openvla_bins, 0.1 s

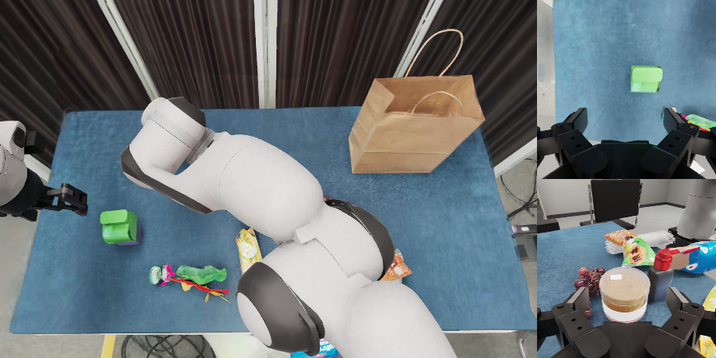R 14 51 794, 79 59 13, -53 78 -34, 85. L -388 62 653, 2 39 92, 99 -11 2, 85. Camera 857, -2 -38 -92

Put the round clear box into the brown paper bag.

128 129 130 128 128 128 255 128 128 128 128 128 128 254
